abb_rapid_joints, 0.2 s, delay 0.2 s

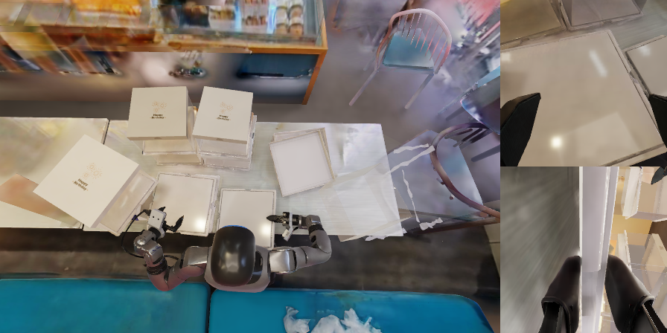R joints -19 -59 36 21 -98 -52 -65, 170 -121 57, 7 98 -21, 1 21 98, 16. L joints 17 39 71 -48 -19 73 -79, 164 271 201, 75 -34 -57, -39 -92 4, 82. Camera 16 -30 1150, 35 0 -94, 2 -100 1
T_ROB_R: MoveAbsJ [-18.9,-59.3,35.6,20.8,-98.3,-51.5,-65.0], vmax, fine, tool0;
T_ROB_R: g_MoveTo 16.3;
T_ROB_L: MoveAbsJ [17.4,38.6,71.2,-47.9,-18.5,73.0,-78.9], vmax, fine, tool0;
T_ROB_L: g_MoveTo 81.8;

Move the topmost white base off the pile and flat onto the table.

T_ROB_R: MoveAbsJ [-14.9,-65.6,30.9,9.1,-87.1,-54.8,-41.6], vmax, fine, tool0;
T_ROB_R: g_MoveTo 58.1;
